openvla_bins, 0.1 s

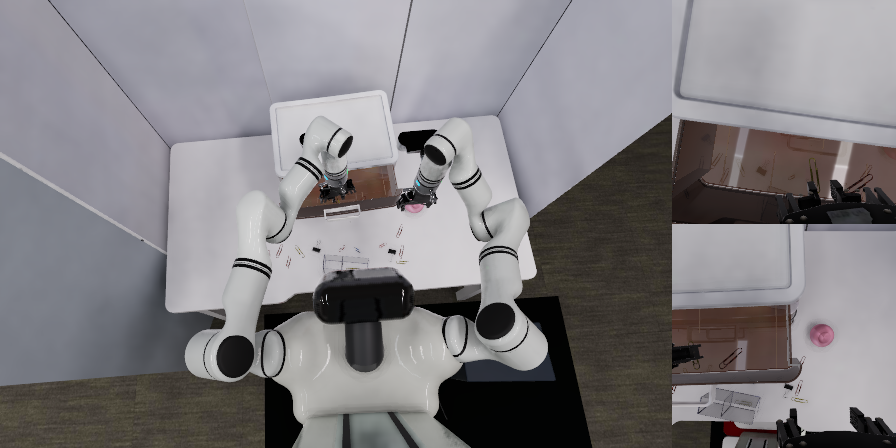R 209 -51 1086, 2 31 95, 99 -13 3, 63. L 5 -76 1143, 3 30 95, 95 -32 7, 21. Camera 1324, -1 -31 -95

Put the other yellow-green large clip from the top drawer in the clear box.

128 128 128 128 128 128 255 128 131 136 128 128 128 83
